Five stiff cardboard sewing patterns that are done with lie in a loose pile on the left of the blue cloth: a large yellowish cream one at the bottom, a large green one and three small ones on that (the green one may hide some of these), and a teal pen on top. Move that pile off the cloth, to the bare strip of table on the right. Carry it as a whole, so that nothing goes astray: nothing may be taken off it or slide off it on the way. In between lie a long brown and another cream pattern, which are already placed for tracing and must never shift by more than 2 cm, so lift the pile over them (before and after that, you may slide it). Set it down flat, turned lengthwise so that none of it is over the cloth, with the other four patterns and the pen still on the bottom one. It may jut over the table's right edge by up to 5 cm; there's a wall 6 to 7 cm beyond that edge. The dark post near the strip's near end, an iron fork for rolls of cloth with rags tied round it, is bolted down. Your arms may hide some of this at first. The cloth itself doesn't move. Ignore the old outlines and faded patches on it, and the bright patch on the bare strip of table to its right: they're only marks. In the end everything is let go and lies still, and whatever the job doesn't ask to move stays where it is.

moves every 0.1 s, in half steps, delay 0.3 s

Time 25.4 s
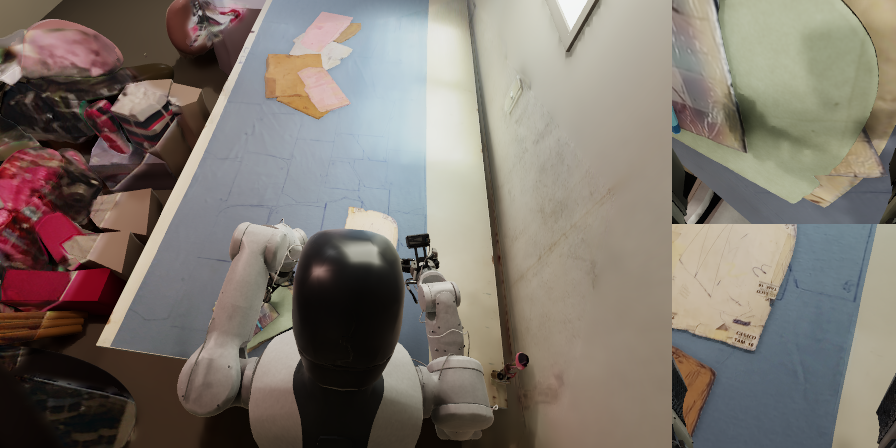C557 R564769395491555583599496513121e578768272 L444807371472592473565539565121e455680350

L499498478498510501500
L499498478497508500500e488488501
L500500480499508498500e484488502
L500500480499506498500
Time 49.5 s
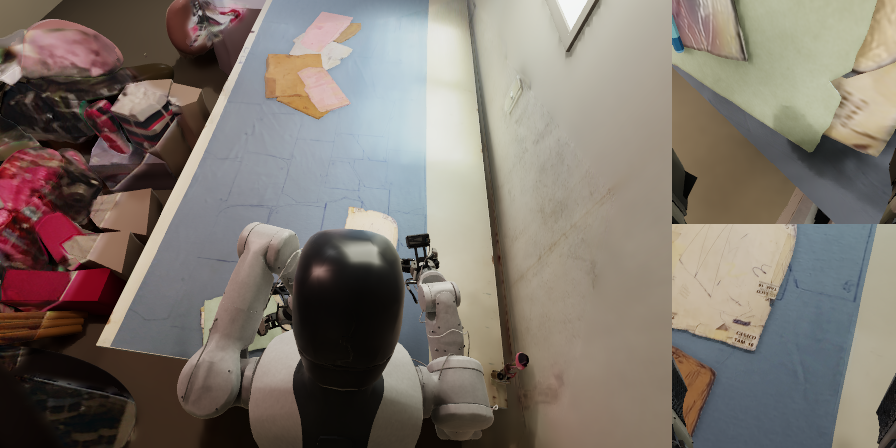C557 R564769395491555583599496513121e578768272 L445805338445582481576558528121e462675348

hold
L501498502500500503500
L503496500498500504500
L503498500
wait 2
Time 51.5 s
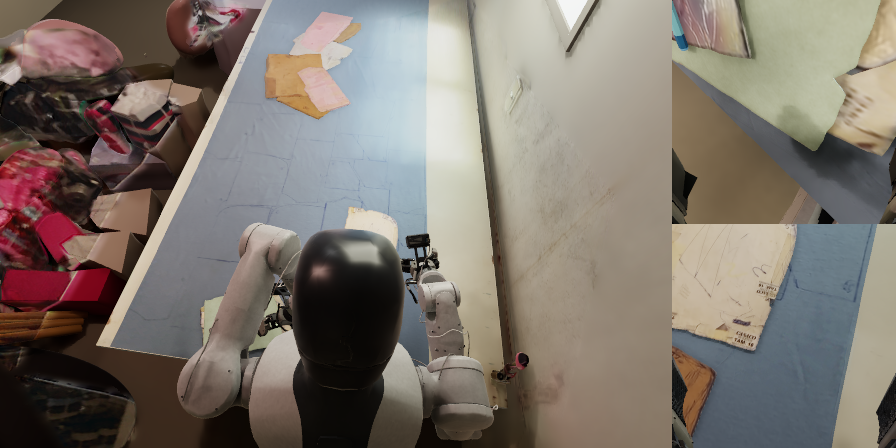C557 R564769395491555583599496513121e578768272 L444804338444581481576559527121e462676347

L482498489500506500500
L486498491
L487498492501502502500e485502506
L486500495501504502500e485502506
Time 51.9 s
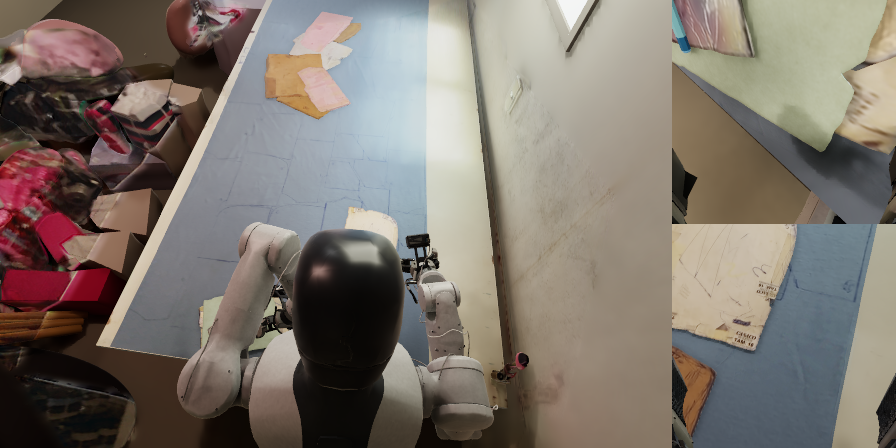C557 R564769395491555583599496513121e578768272 L442804335443581484578559522121e462675347

L489500488
L490500490500504500500
L488500491
L488498491498502501500
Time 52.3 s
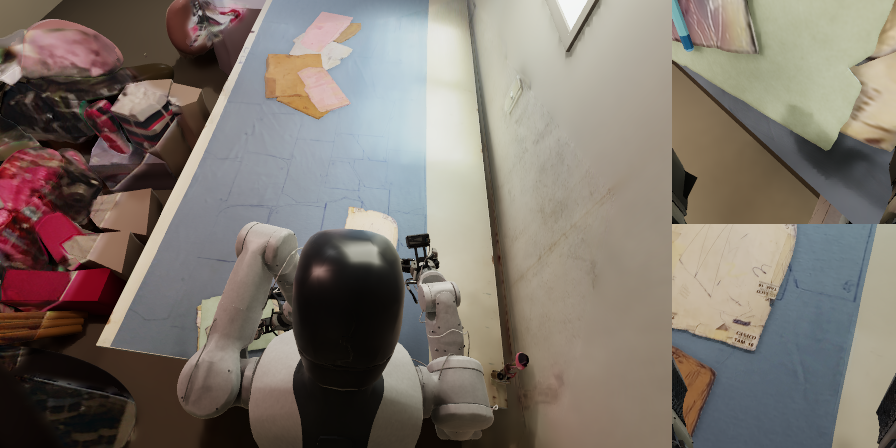C557 R564769395491555583599496513121e578768272 L440804334442580485577560521121e461675348

L487498490
L492500496
L494500499
hold
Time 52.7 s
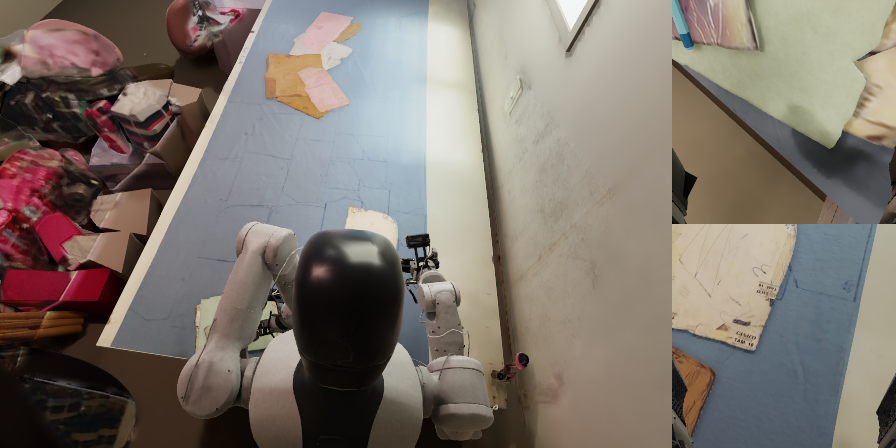C557 R564769395491555583599496513121e578768272 L438804333442580486578560519121e461675348

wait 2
L496500498
L493500498500502500500
L488498494
L484498492
L478498487500502500500
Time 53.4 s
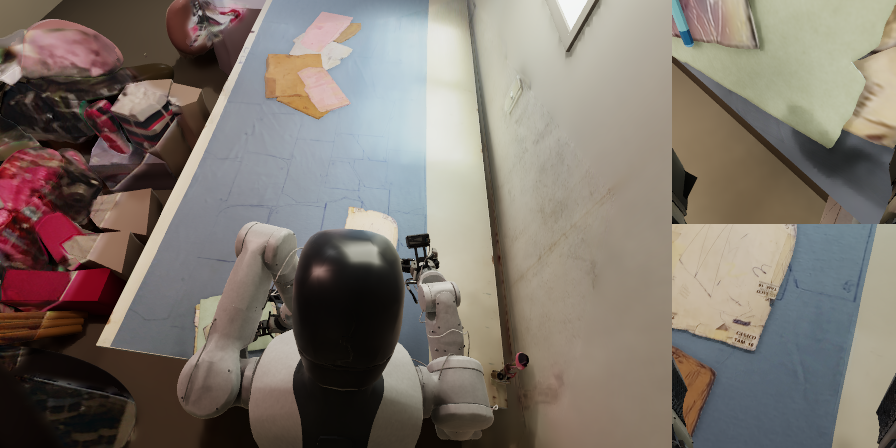C557 R564769395491555583599496513121e578768272 L437804333442580486578560519121e460675348

L478500491
L476498488500504500500e479502505
L476498491e479502505
L478500487498504501500
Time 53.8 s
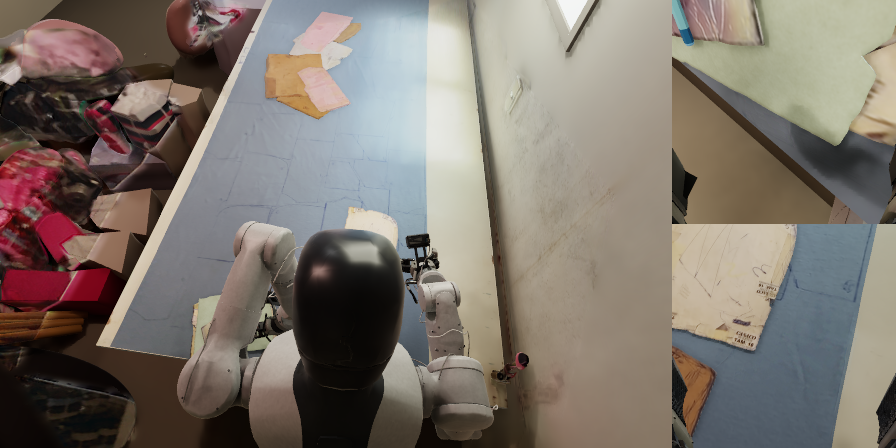C557 R564769395491555583599496513121e578768272 L435804331442581487579559518121e459675348

L477500489498506501500
L476500491500506500500
L474500489500506500500
L476498491
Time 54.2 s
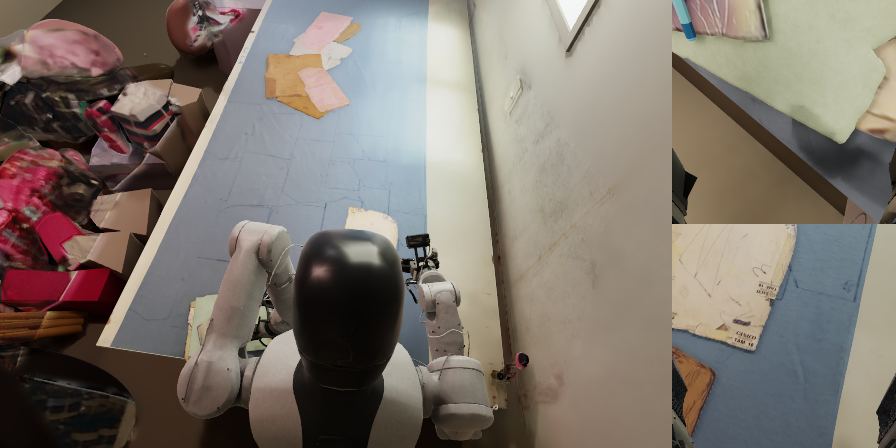C557 R564769395491555583599496513121e578768272 L430804329442580489579559515121e457675349

L480498493500504500500
L486500495
L490500497e486504505
L503498500e485500504
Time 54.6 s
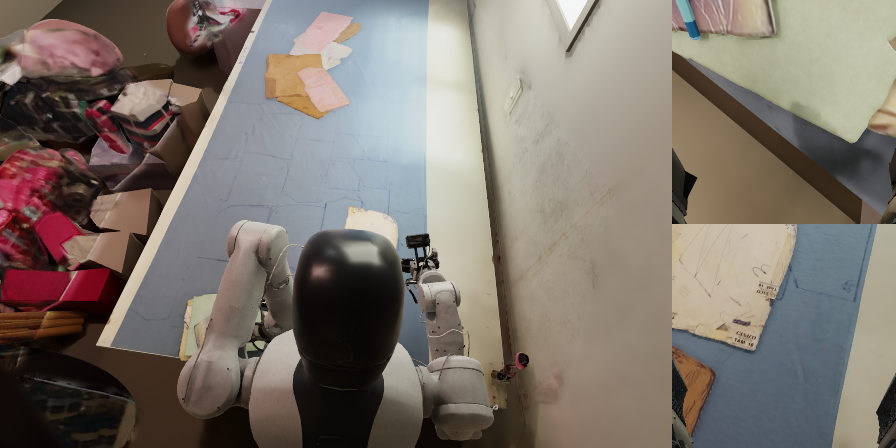C557 R564769395491555583599496513121e578768272 L425804327441581492580559512121e455675349

L513496500500502497500
L518488501503502480500
L515478504505500466500
L503474520503482480500
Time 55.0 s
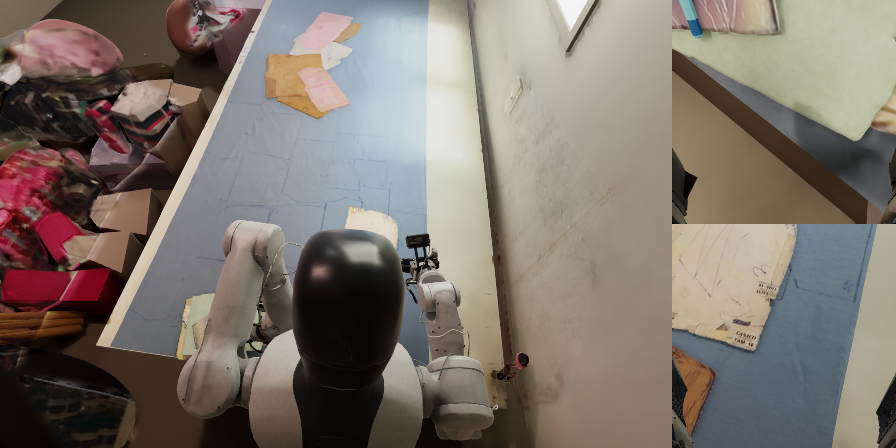C557 R564769395491555583599496513121e578768272 L425804327441581492580559511121e451673349

L497478540500466500500
L500488557504462505500
L500492557505462504500
L498492551502460503500
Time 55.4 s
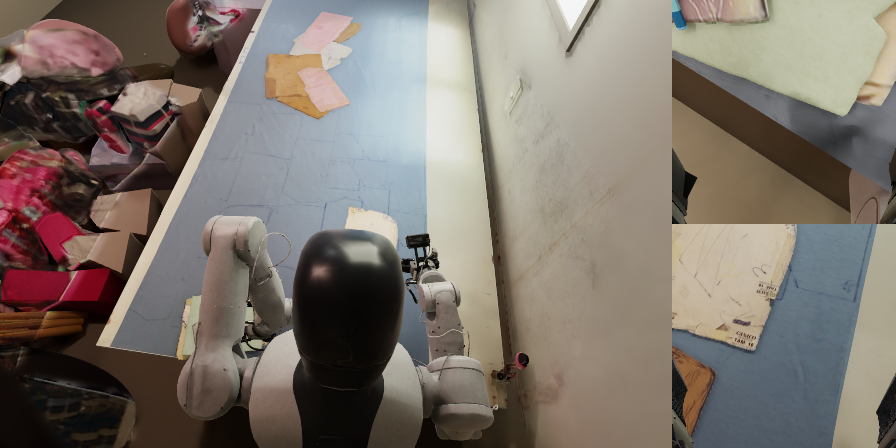C557 R564769395491555583599496513121e578768272 L427800329453587487585549520121e444667348

L500494550503460500500e496496498
L499496548504462499500e502498499
L493496548504464502500
L493498545504462502500
